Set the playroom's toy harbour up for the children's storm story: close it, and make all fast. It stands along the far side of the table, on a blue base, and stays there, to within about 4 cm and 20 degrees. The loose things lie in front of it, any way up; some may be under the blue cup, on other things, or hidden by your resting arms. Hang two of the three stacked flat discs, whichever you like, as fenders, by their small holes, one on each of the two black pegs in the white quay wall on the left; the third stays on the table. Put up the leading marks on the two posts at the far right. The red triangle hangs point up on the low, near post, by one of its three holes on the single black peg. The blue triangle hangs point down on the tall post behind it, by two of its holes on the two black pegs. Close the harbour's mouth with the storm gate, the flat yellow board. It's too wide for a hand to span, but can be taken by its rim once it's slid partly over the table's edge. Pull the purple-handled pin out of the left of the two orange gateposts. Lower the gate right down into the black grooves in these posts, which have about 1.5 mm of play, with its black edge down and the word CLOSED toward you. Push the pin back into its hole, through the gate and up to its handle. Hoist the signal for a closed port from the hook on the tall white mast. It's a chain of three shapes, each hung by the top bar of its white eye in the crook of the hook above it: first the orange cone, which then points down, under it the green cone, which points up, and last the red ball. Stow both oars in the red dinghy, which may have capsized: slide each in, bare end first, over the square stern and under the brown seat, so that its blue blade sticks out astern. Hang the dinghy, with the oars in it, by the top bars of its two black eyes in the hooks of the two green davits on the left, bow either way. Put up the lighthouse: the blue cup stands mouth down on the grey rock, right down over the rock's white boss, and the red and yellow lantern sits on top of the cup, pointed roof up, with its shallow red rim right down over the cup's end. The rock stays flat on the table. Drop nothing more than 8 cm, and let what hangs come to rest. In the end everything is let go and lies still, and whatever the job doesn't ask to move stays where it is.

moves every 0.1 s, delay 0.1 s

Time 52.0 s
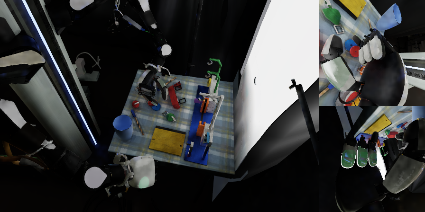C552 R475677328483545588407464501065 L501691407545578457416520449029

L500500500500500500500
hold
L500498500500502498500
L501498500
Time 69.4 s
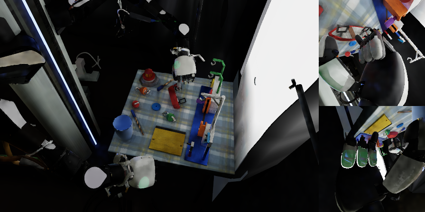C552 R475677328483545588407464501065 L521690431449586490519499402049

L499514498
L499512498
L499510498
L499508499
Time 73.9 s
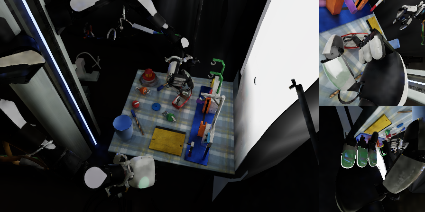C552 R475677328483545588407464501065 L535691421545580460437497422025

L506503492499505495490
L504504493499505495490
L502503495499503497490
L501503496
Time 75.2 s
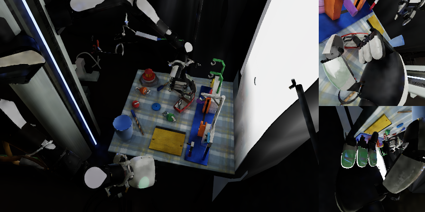C552 R475677328483545588407464501065 L537694418547576456432500426025

L500500500500500500516
L500500500500500500510
L500500500500500500507
L501500501500500500506
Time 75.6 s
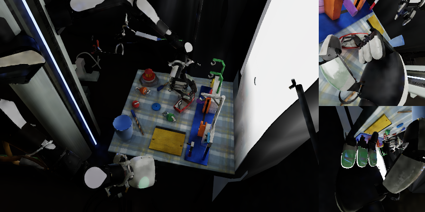C552 R475677328483545588407464501065 L537694418547576456432499426035

L500500500500500500505
L500500500500500500505
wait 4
L500488500
L500475500
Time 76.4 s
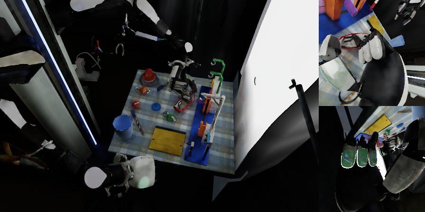C552 R475677328483545588407464501065 L537694418547577456432500426036

L497470505501498503505
L495471511502496507505
L492485518505495511507
L491495523507494514507
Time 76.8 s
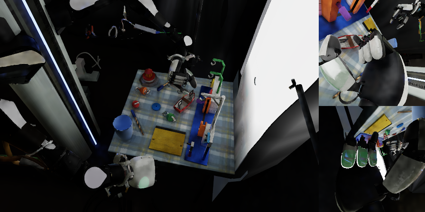C552 R475677328483545588407464501066 L534685420540583460435494424037

L491502524509493515508
L491503524509493514507
L492503523509494514508
L493502521509494514507
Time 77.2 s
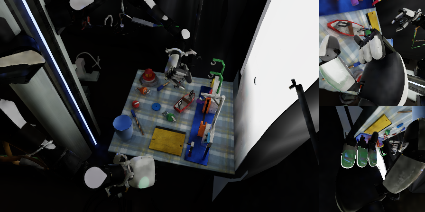C552 R475677328483545588407464501066 L530688428524593473443491418040

L494501520510494514508
L494500519510494514507
L495499517510494514507
L496500516510495514506
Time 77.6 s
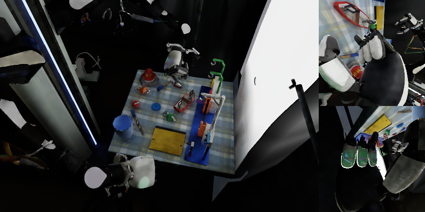C552 R475677328483545588407464501066 L526689437501600490454492412043

L497500514510495513505
L497501513510495513505
L498503509510495512505
L498506505509496511505
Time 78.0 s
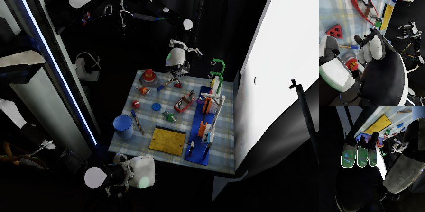C552 R475677328483545588407464501066 L524690442483599503461496408044

L500508500505499506500
L501508497
L500508497
L499509499
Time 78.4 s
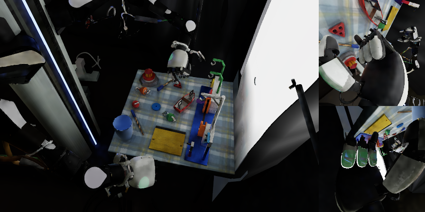C552 R475677328483545588407464501066 L524692443476597508463499407045

L499509500
L500508500
L500505499
L500502499
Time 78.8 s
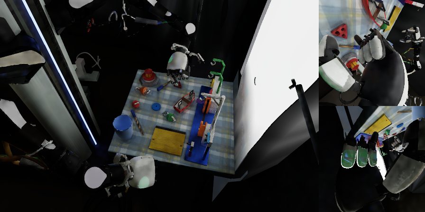C552 R475677328483545588407464501066 L523696443476597509463499407045

hold
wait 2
L499508501500498500500
L498517503
L497519503501498501500
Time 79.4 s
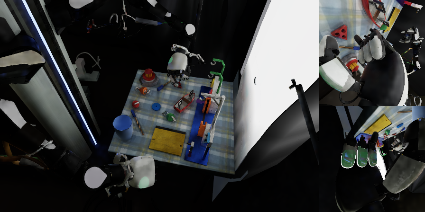C552 R475677328483545588407464501066 L524698443476597507465498406045

L497515501
L499512499
L500511499
L500508500
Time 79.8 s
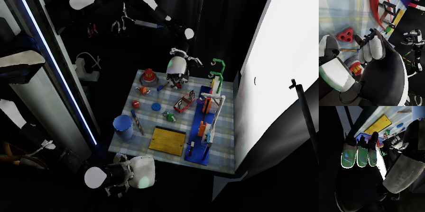C552 R475677328483545588407464501066 L523703443475597507465498406045

L499504500
L499504500501500499473
L499504500501500499473
L500504500501500500481
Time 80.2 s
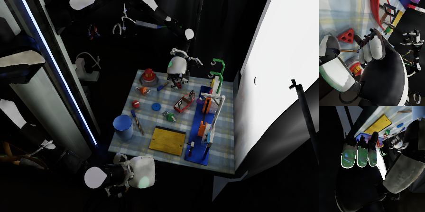C552 R475677328483545588407464501066 L524703444476597507466499406035

L498503498500501501490
L499502498500501500490
L498502498501500500490
L498492498
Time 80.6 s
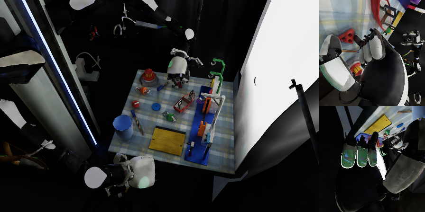C552 R475677328483545588407464501066 L524703444476597507466498406035

L499481499
L493483489
L490488481
L485493475
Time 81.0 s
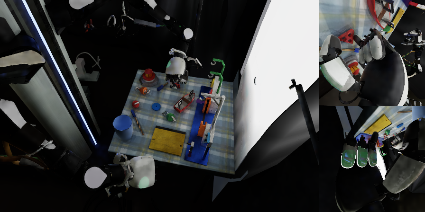C552 R475677328483545588407464501066 L521700440476597509466500406035

L482495472
L482496472
L483496473
L484496474
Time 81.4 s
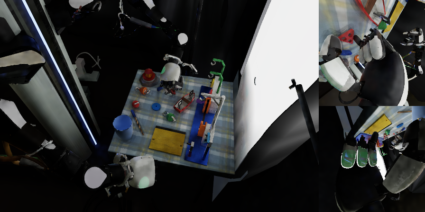C552 R475677328483545588407464501066 L514700429475596509465500406035

L483496473
L484496472
L483496471
L483496471
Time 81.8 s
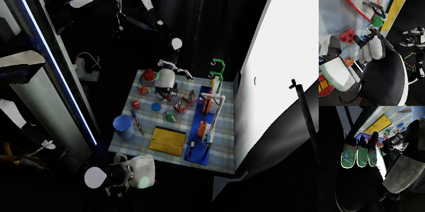C552 R475677328483545588407464501066 L508700419475596509466500406035

L484497474
L489497482
L492497486
L494497488
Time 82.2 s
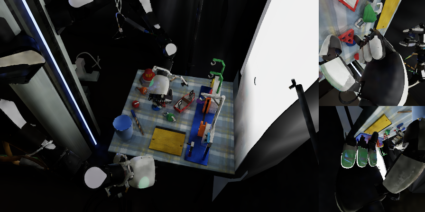C552 R475677328483545588407464501066 L502700410475596509465500406035

L495497489
L495497490
L497497493
L499497495
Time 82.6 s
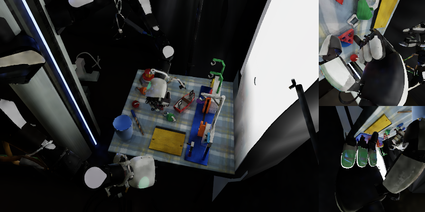C552 R475677328483545588407464501066 L499700405475597509465500406035

L501499498
L502502500
L502504502
L503505502
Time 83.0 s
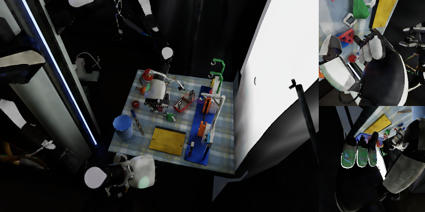C552 R475677328483545588407464501066 L499700404476597509465500406035

L503503503
L503501503
L503500503
L503500503
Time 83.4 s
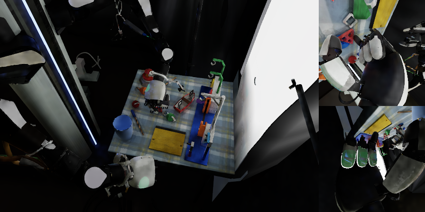C552 R475677328483545588407464501066 L498701403475597508465499406035

L503500503
L503500503
L503500503
L502500503
L502500502
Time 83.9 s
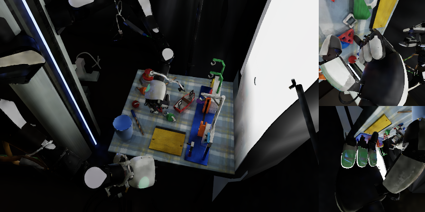C552 R475677328483545588407464501066 L499701403475597508465499406035

hold
L501500501500500500521
L501500501500500500521
L500500501500500500515
L499499499499500500509
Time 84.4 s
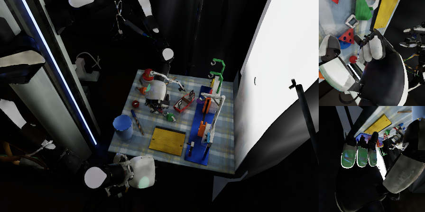C552 R475677328483545588407464501066 L499702404475597508465499406042

L500498498499500500507
L500499499500500500506
L499499499500501500505
L499499499500501500505
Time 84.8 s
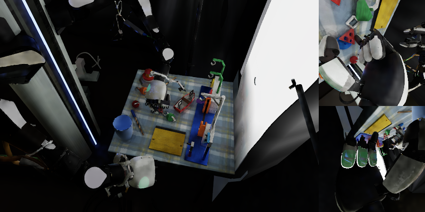C552 R475677328483545588407464501066 L499702404476597508465500406044

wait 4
R509499488497500497500
R518498476493500493500
R521498473492501492500
R523499474493502493500 L503495499498501499505
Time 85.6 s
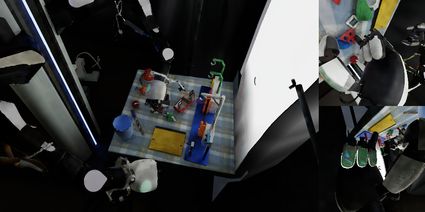C552 R479677320487553584404471503066 L499702404476597509465500406045

R523501477493501494500 L506491499496502498505
R522502479493501494500 L507489498496502497505
R514502487496500496500 L507492501498500498505
R509499489497500497500 L502497501500499498505
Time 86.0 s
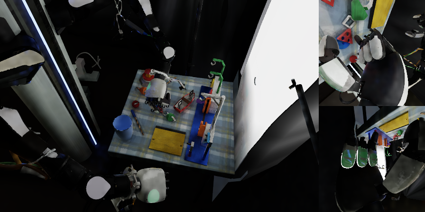C552 R486677313492560580403478507066 L501699404479598506462497407045

R507497489497500497500 L499501502500499498505
R507495488497500497500 L497502501500499498500
R506496490498500497500 L497502501
R505497492 L497502502501499498500
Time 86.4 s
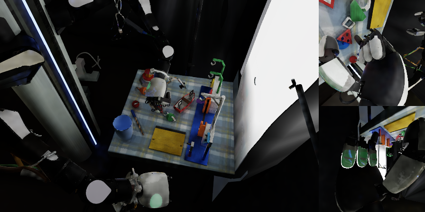C552 R489675309494564577402482508066 L501698403481598505463498407046

R503498494499500499500 L498502502
R503498494498500499500 L498502501
R503498494498500498500 L498502501500499499500
R504497493 L499502502
